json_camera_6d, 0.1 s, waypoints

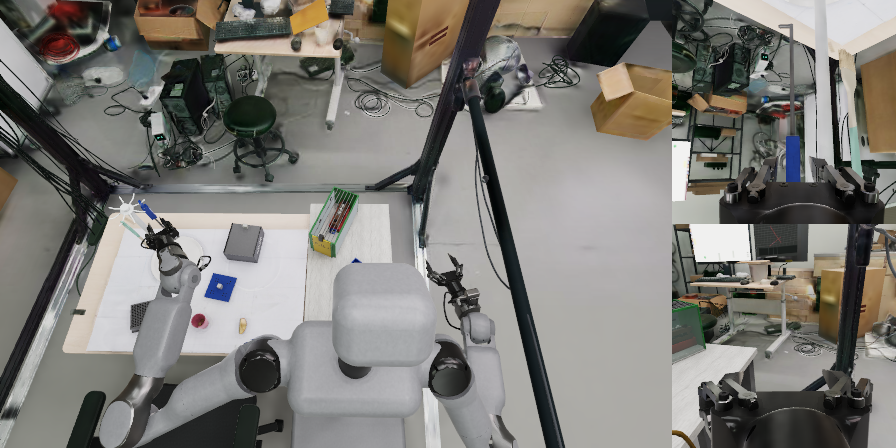R 373 122 1328, -24 -69 68, 97 -21 13, 88. L -582 -8 1158, -57 -50 66, -80 54 -27, 34. Camera 1365, -1 -47 -88
{"right": {"position": [0.373, 0.122, 1.328], "rotation": [-0.057, -0.692, -0.720, 0.969, -0.213, 0.128], "gripper": 0.088}, "left": {"position": [-0.582, -0.008, 1.158], "rotation": [0.219, 0.676, 0.703, -0.795, 0.541, -0.273], "gripper": 0.034}}

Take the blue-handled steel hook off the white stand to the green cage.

{"right": {"position": [0.373, 0.122, 1.328], "rotation": [-0.057, -0.692, -0.720, 0.969, -0.213, 0.128], "gripper": 0.088}, "left": {"position": [-0.603, -0.025, 1.181], "rotation": [0.222, 0.680, 0.699, -0.794, 0.542, -0.275], "gripper": 0.033}}
